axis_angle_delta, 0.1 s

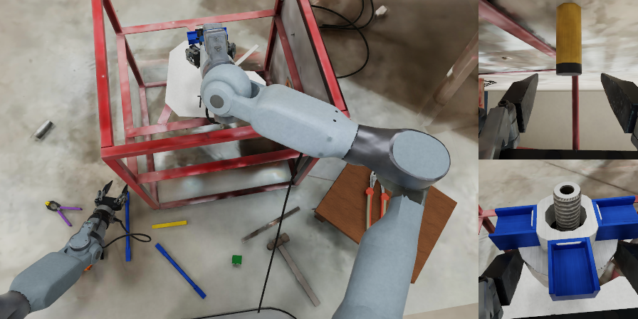R 736 -61 588, 82 4 -57, 5 -100 -1, 76. L 541 314 96, 83 -25 -50, 28 96 0, 58. Camera 170 -26 1297, 32 -9 -94, -14 -99 5

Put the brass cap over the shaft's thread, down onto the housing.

right position: 0.3 -0.2 -0.2; rotation: 0.31 -0.86 -0.41 0.8; gripper: 3.4
left position: 0.0 0.0 0.0; gripper: 5.7
